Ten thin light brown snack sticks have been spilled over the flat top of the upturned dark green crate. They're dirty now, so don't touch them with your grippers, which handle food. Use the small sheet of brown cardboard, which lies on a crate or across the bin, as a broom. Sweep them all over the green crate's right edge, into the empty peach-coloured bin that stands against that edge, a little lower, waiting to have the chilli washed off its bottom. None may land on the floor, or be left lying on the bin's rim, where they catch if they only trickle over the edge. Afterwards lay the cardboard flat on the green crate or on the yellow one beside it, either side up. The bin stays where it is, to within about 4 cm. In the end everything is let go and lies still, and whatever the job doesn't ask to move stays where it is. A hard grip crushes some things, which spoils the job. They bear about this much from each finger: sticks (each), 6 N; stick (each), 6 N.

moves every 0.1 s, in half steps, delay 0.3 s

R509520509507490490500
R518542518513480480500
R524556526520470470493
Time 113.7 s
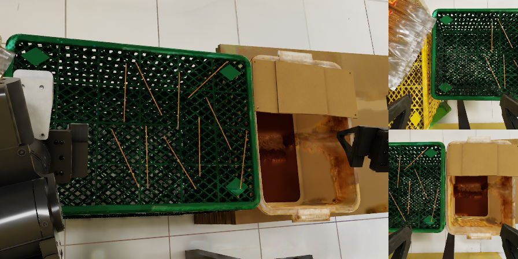C569 R621639286495588547600502506090 L486640278497587549600499507090

R531548536528466465493
R535538545536462462493
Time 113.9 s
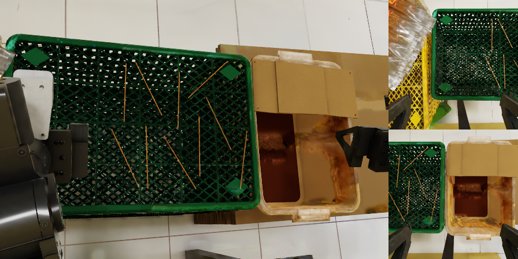C569 R622643286496588547600500510090 L486640278497587549600499507090

R535536550537460461500
R534534552538458459495
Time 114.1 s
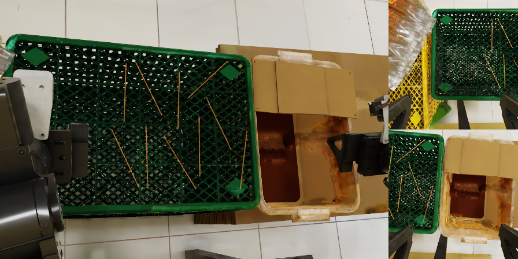C569 R623650286498588548598493517083 L486640278497587549600499507090

R530532554539458460500
R527530555539456460495
